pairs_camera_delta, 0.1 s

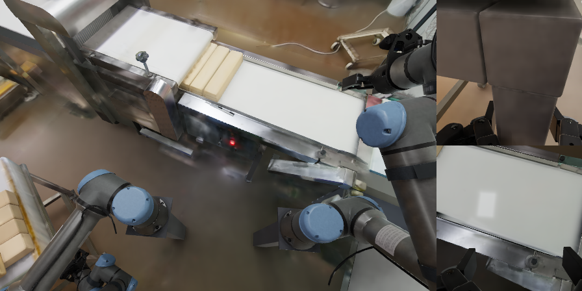R 431 -172 652, 3 -4 100, 99 10 -2, 88. L -791 584 1127, -77 -30 57, 57 -72 39, 53. Camera 920, 2 -46 -89

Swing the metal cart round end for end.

L: position x=+1 y=-8 z=+4 rotation rx=+0.2 ry=-0.2 rz=-0.5 grip=-1
